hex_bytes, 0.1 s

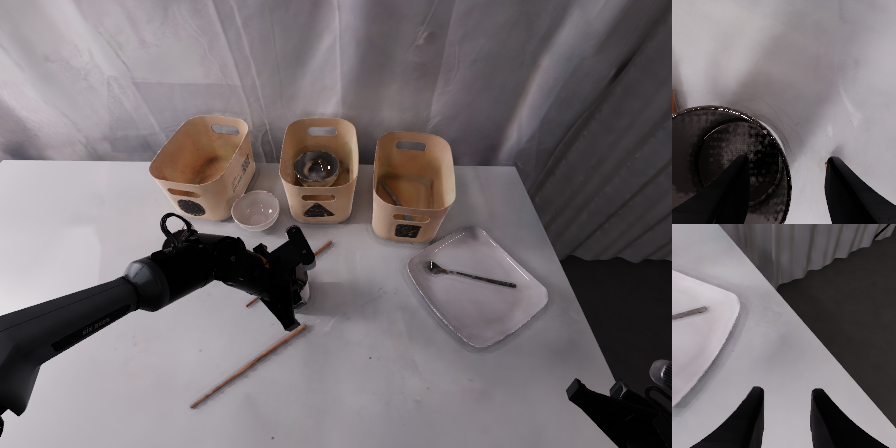R 363 433 62, 47 63 61, 80 -2 -60, 25. L -76 550 257, 37 91 19, 44 1 -90, 39. Camera 638, 0 80 61, 100 0 0

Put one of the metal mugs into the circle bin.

800800800800800800BD080280280E8008008009D7
